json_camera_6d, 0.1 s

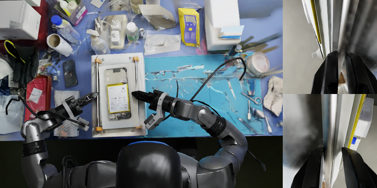R -17 1 711, -86 -26 44, -43 -11 -90, 18. L -152 3 722, 81 -48 34, -30 15 94, 8. Camera 847, -8 -11 -99
{"right": {"position": [-0.017, 0.001, 0.711], "rotation": [-0.283, 0.959, 0.016, -0.425, -0.111, -0.898], "gripper": 0.018}, "left": {"position": [-0.152, 0.003, 0.722], "rotation": [0.504, 0.863, 0.024, -0.305, 0.152, 0.940], "gripper": 0.008}}

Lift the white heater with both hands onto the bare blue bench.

{"right": {"position": [-0.064, 0.010, 0.690], "rotation": [-0.230, 0.973, 0.037, -0.343, -0.046, -0.938], "gripper": 0.000}, "left": {"position": [-0.181, -0.001, 0.696], "rotation": [0.508, 0.859, 0.058, -0.211, 0.058, 0.976], "gripper": 0.000}}
